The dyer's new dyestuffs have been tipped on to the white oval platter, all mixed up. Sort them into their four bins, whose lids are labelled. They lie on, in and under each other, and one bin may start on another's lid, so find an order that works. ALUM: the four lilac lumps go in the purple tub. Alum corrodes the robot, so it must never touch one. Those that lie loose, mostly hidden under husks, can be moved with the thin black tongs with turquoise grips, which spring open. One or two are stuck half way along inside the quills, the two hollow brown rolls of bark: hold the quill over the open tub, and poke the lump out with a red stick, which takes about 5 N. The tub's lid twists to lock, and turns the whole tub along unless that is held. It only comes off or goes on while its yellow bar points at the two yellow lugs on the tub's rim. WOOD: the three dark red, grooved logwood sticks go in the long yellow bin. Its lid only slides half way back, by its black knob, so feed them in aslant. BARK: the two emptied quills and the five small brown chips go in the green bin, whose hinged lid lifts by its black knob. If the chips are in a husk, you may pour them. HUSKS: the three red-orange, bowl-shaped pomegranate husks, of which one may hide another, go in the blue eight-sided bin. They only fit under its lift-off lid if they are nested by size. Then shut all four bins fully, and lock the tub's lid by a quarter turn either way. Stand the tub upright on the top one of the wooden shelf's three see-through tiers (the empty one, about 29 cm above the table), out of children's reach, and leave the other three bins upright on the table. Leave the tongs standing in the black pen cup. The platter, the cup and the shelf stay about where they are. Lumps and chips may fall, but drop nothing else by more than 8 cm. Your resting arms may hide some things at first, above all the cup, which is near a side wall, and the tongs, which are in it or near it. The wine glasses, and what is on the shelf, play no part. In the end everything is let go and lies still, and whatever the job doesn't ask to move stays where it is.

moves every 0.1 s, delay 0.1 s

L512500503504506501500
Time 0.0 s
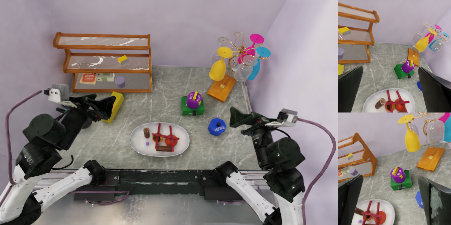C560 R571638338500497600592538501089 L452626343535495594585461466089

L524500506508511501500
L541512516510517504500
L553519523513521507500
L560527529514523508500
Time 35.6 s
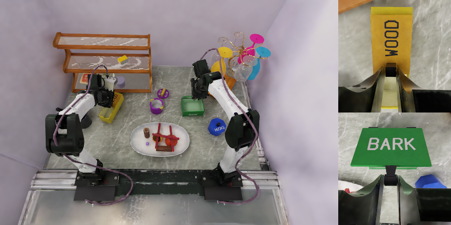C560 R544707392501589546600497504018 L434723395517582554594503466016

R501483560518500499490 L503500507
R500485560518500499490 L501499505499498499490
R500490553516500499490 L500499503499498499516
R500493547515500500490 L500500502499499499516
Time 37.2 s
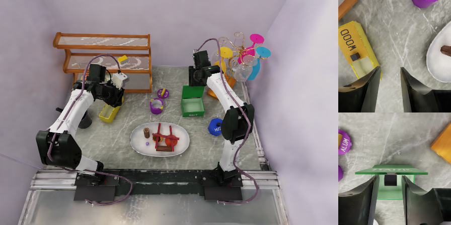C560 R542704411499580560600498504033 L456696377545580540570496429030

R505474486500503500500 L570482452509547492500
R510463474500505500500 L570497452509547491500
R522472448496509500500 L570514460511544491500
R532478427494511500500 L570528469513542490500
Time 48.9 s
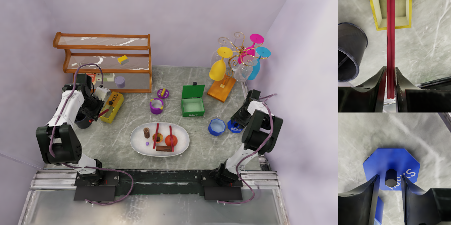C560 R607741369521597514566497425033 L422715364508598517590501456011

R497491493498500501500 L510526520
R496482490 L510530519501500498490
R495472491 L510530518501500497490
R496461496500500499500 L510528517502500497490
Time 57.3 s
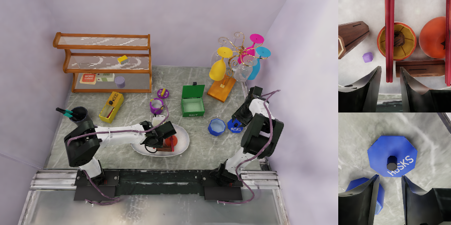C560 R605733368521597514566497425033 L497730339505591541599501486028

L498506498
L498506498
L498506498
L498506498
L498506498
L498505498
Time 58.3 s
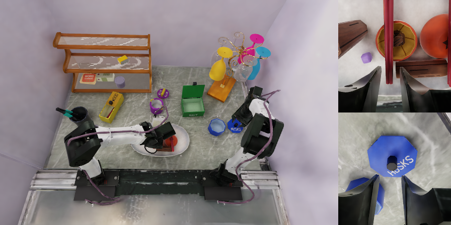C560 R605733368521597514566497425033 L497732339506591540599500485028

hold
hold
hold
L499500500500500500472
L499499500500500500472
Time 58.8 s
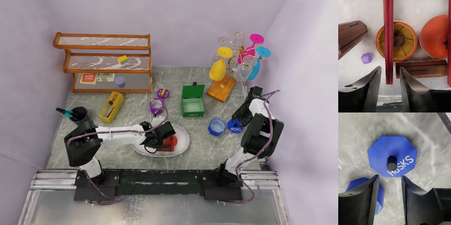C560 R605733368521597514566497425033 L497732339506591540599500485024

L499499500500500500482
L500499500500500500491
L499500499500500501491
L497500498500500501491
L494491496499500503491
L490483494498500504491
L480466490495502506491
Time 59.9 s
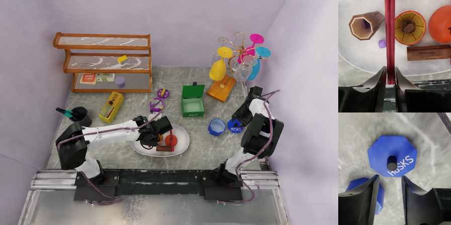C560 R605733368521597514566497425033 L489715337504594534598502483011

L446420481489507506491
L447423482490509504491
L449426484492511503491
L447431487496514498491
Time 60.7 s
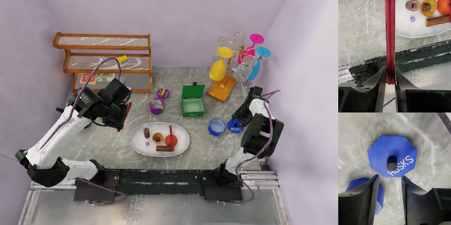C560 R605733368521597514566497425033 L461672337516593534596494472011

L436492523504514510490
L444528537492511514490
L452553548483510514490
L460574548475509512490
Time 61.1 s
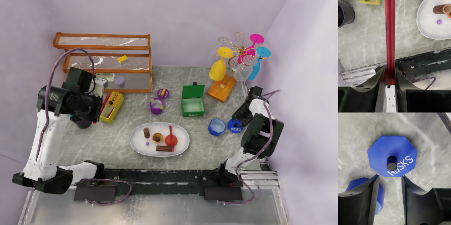C560 R605733368521597514566497425033 L436672344506594534596504471011

L464580548473507509490
L465577543476506508490
L463571538479504509491
L472562528484503508491
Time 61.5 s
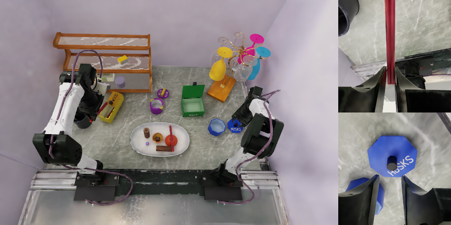C560 R605733368521597514566497425033 L426697355499600503595502467011

L481556519488502505491
L496533506493501502491
L505513499497500499490
L507502498
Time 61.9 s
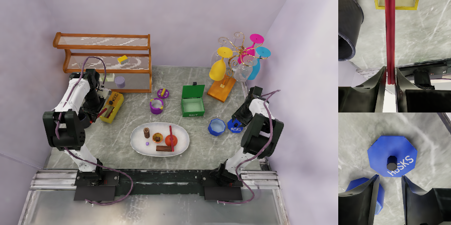C560 R605733368521597514566497425033 L421713360495599491594502466011

L507501497
L506501497
L505500497
L505500497
L505500497
L505500498
L505500497
L503500497
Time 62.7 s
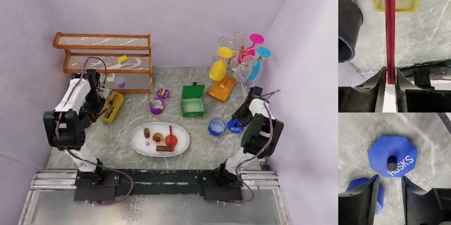C560 R605733368521597514566497425033 L422713360495599491594502466011

L502500497
L501500498
hold
hold
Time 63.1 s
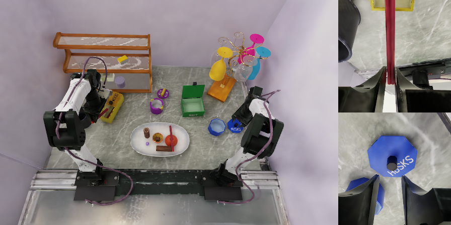C560 R605733368521597514566497425033 L422713360496599490594501466011

hold
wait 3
L501504506501500500490
L502508511503499499490
L505514516504499499490
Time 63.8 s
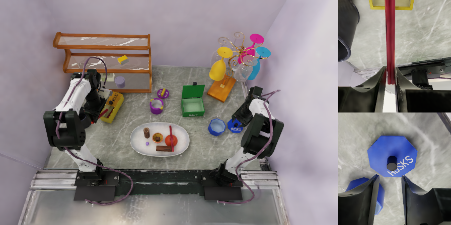C560 R605733368521597514566497425033 L422714359496599489594500467011

L508519521505499498490
L509521523505499498490
L510523522505499498490
L508521523506499498490
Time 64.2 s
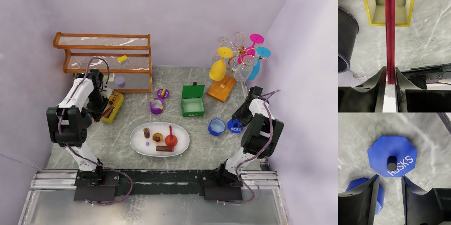C560 R605733368521597514566497425033 L425719364497600490594499467011

L508519523507499498490
L508516525508500497490
L508515526509500497490
L508514526509500497490
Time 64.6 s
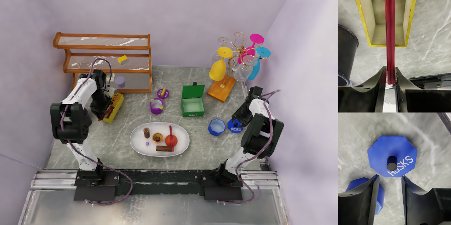C560 R605733368521597514566497425033 L427723369499600494594499467011

L507514525510500497490
L507513525510500497490
L507513524510500497490
L507513524510500497490
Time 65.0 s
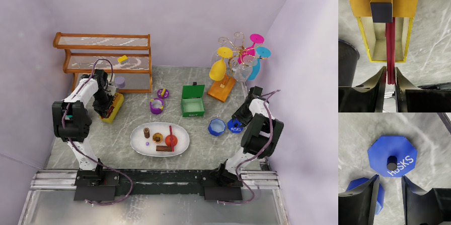C560 R605733368521597514566497425033 L429726374502600500594499467011

L507513524510500496490
L506511524512500496490
L505508525514500496490
L503506523515500496490
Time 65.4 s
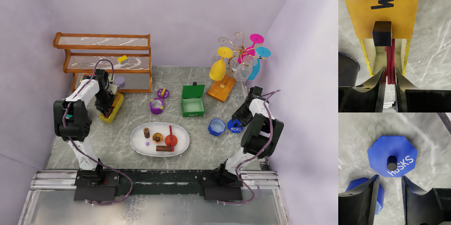C560 R605733368521597514566497425033 L430729379504600507594498467011

L502503522516500496490
L501501518515501496490
L500498516515501497490
L497494513512500499491
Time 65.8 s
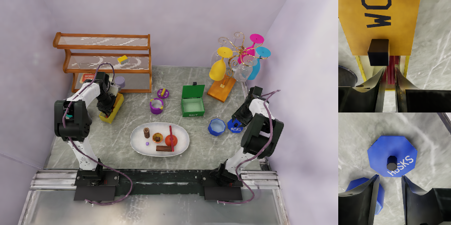C560 R605733368521597514566497425033 L432733381507599513594497467011

L495493510509500501491
L495491510507500501491
L495491509507500501490
L495491509507500501490
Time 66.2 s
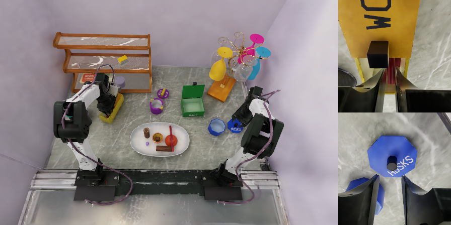C560 R605733368521597514566497425033 L432734381508598516594498467011

L495491509507500501490
L495491509507500501490
L495491509507500501490
L496492508506500501490
L496494506504500501490
L497498504
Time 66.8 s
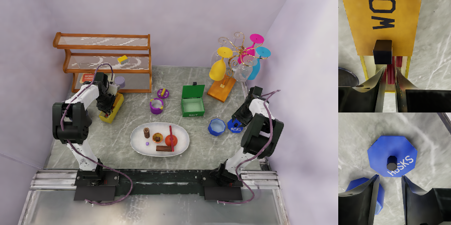C560 R605733368521597514566497425033 L431732383508598521595499467011

L498501501
hold
hold
hold
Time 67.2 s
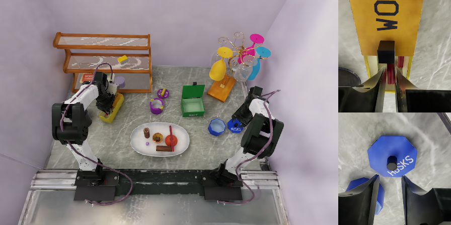C560 R605733368521597514566497425033 L431731384507597521594500467011

hold
hold
hold
L500501499500500500514
L500501500500500500510
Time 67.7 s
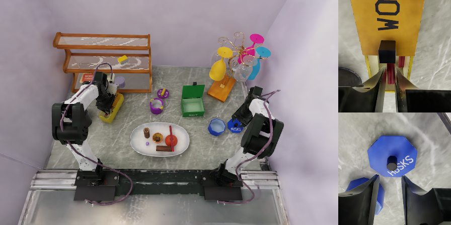C560 R605733368521597514566497425033 L431731384507597521594501467011

L500501498499500500509
L500501496498500500500
L500489492497500500500
L499478487496500500500
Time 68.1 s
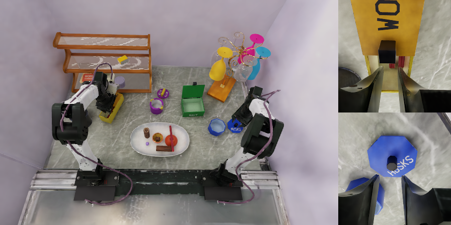C560 R605733368521597514566497425033 L431731384507597521594501467021

L502462486497497500500
L504446489500494500500
L521442487506488501500
L540447480508483502500
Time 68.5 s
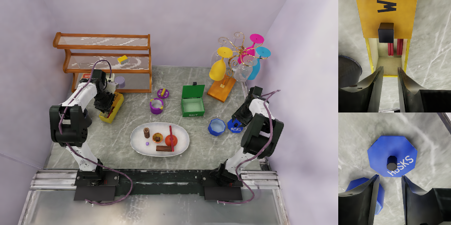C560 R605733368521597514566497425033 L430724381506598519595501469021

L559464464507481502500
L568479454505479501500
L568492451505477499500
L567494457507476498500
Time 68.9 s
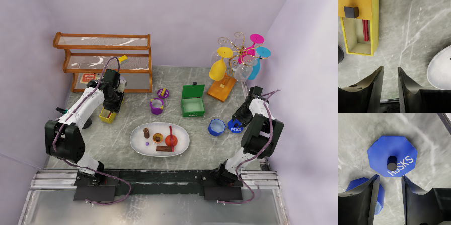C560 R605733368521597514566497425033 L449711372503595530597504477021

L568494462510476497508
L569494464511476497508
L571498465511477497506
L573501467511477498500
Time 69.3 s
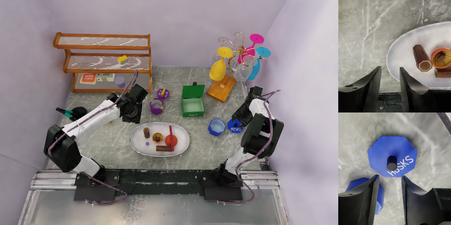C560 R605733368521597514566497425033 L476709357501592539599503489028

L574506469511478498500
L575509471512478497500
L571515469512480497500
L569519469512482497500
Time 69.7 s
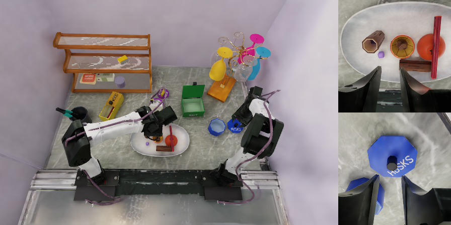C560 R605733368521597514566497425033 L497712345498590544600503498028

L559520473510486498500
L550520477509489499500
L530512488505493499500
L515504497502495499500
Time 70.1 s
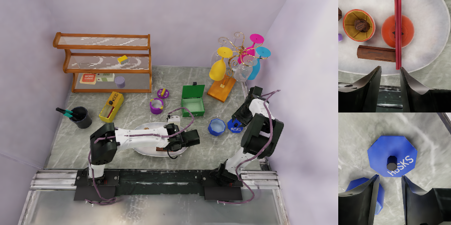C560 R605733368521597514566497425033 L517720334497587550600501505028

L503499503501497500500
L501497504502497500500
L501497504502497500500
L501497504502497500500
L501497504502497500500
L501497503
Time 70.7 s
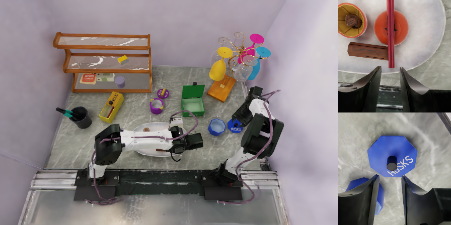C560 R605733368521597514566497425033 L519721333497587550600500506028

L500498503
L498500503
L497502502
L498502501
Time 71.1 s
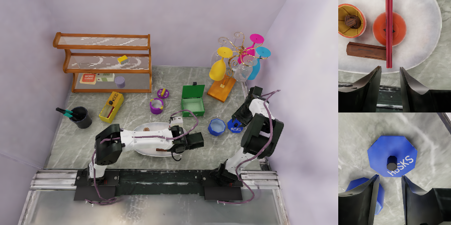C560 R605733368521597514566497425033 L520720334497586551600499508028

hold
hold
hold
hold
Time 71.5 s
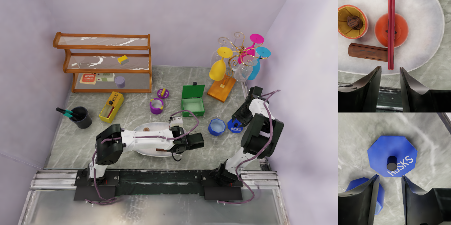C560 R605733368521597514566497425033 L519720334495586551600500509028

L502509506500501499500
L504519512501502498500
L501529516501502500500
L497539517501502502500
L495536512500502503500
L495530507499503503500
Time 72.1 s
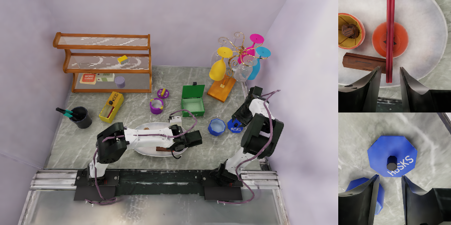C560 R605733368521597514566497425033 L519726339495585552599500510028

L498516501
L500506496499502500500
L500504495
L499504495
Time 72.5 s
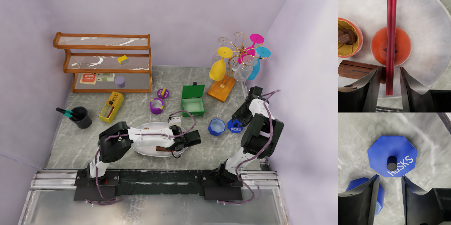C560 R605733368521597514566497425033 L519730340494585552599501510028

L498504495
L499504495
L499504495
L498504496
L498504496
L499503497
L501501498
L501500498
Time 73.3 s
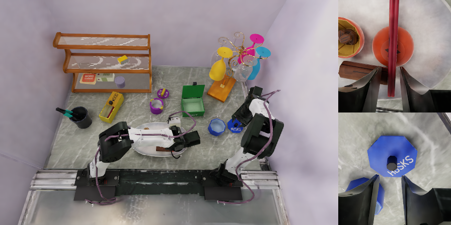C560 R605733368521597514566497425033 L518731340493585552599502510028

L501500498
L500500497
L500500498
L500500498
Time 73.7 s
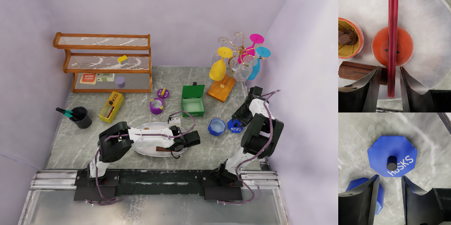C560 R605733368521597514566497425033 L518731340494585552600502510028

L500500497
L500499498
L500500498
L500500498
R485494497502492504518 L500499498500501500472
R470488494504484508518 L500499498500500500472
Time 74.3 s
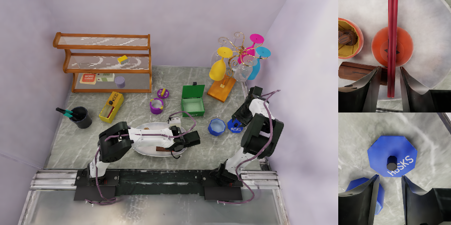C560 R605733368521597514566497425036 L518732340494585552600502510024

R449471489510474511513 L500498499500500499482
R434455486515467513500 L501498499500500499490
R424445488521462514500 L500499499500500500490
R422442489524460514500 L498499499500500501490
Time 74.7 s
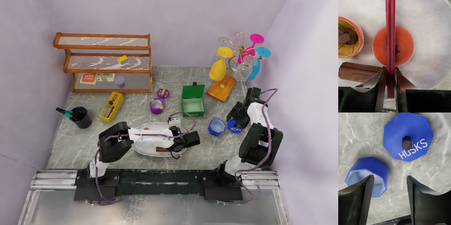C560 R594724365511596527579508440051 L518732340494586551600502509011

R419449493528457513500 L495489499500500502490
R415454497531455513500 L493480498499500503490
R410460498534452513500 L491465497499500503490
R408460502538451513500 L491452498
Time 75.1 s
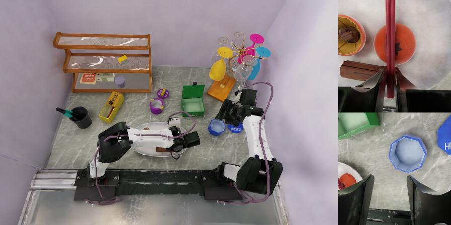C560 R571708361486584553594529479051 L517731338493586550600504508011

R405463501541450513500 L487440505502495500490
R403464499543449514500 L482435510503492499490
R402468496545449514500 L459440516504485500490
R402470493546449515500 L437447518503480501490
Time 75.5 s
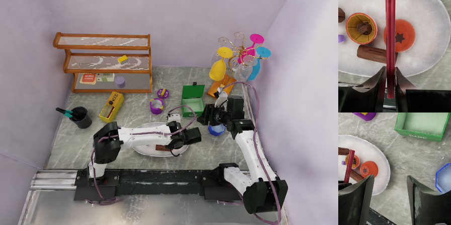C560 R541701356445557561584536541051 L514714337493587549599502510011

R403480491546449515500 L416454519503477504490
R404488489546450516500 L405460516502476507490
R410501487544452516500 L407462512501477508490
R415509483543454517500 L412463511501479508490
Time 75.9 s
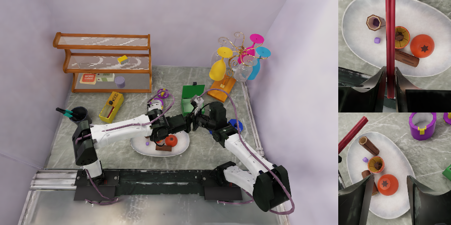C560 R515706350415533540549525583051 L490700341483587546595502531011

R424518481539458516500 L422459514502480505490
R430525480535461515500 L429456516504481502490
R448523488524472511500 L453469514504487501490
R464519497513482507500 L476481514505493501490
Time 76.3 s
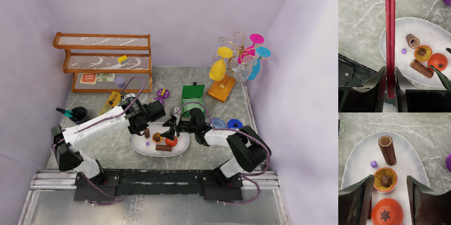C560 R496725343403523512515511598051 L469689345475587542587502549011

R477497505511490507500 L492492511504498502490
R483484507510494507500 L497496511503499503490
R490485501508495506500 L498496511503499503490
R493489498506495505500 L498496511503499503490
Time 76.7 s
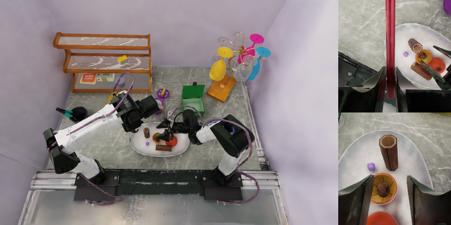C560 R493727346403521509511507599051 L467688345475587543587500550011

R493490498506495504500 L498496511503499503490
R493491497505495504500 L498496511503499503490
R494493497504495503500 L497496510503499503490
R495495498503496502500 L496497508503499503490
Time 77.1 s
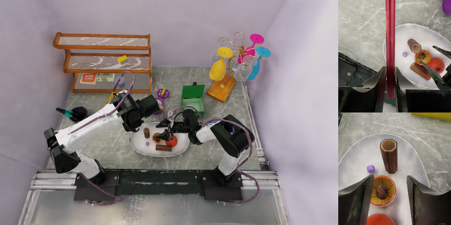C560 R492725346402518508509504600051 L468687346475587543587500550011

R497498498 L496498505502499502490
R499501499 L497498503
R500503499 L498499501
R501503500
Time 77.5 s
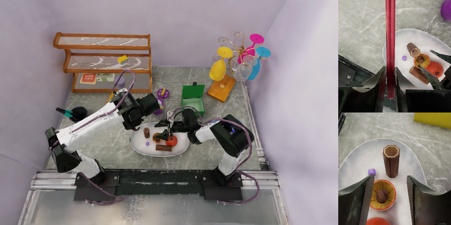C560 R491724345401516505505502600051 L467686348473585545586501551011

R501502500
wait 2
R491500505501503501500
R482499508502504503500
R471504508502504503500
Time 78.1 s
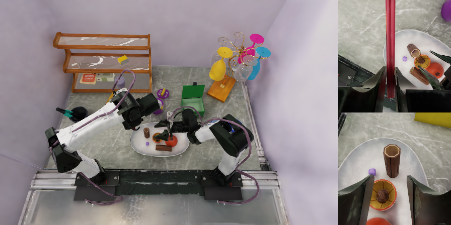C560 R490724345401516504505501600051 L467686348473585545586501551011

R466508509501505503500
R471509508499505502500
R478508507498504502500
R486505507499504501500
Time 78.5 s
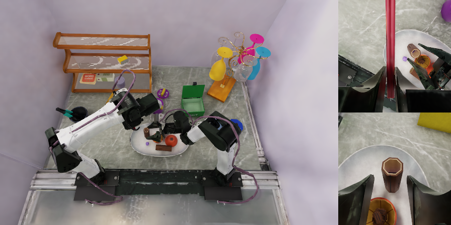C560 R480729345401515503503500600051 L467686348473585545586501551011

R489502506499504501500
R497502504499503500500
R503502502498502499500
R505502503498502499500
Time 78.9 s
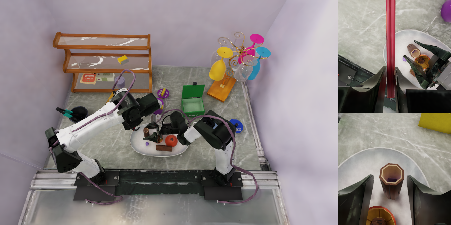C560 R477730345401515503503500600051 L467686348473585545586501551011

R505502503498502499500
R504502501498502499500
R504502501498502499500
R504502501498502499500
R504502501498502499500
R504502501498502499500
R504502502
R503501502
R502500503
